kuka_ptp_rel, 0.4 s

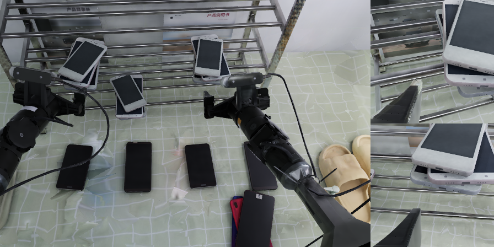R joints 15 94 -71 -42 11 45, 490 -191 243, 88 10 -47, 12 -99 1, 100. L joints -7 96 -77 -41 11 42, 518 198 257, 87 -23 -43, -26 -96 -2, 101. Camera -2 5 903, 53 -11 -84, -10 -99 6

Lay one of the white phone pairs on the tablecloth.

R: PTP_REL {A1 0.17, A2 5.10, A3 -9.22, A4 5.94, A5 2.91, A6 -5.23}
L: PTP_REL {A1 -0.01, A2 2.92, A3 -5.75, A4 4.98, A5 2.35, A6 -5.29}
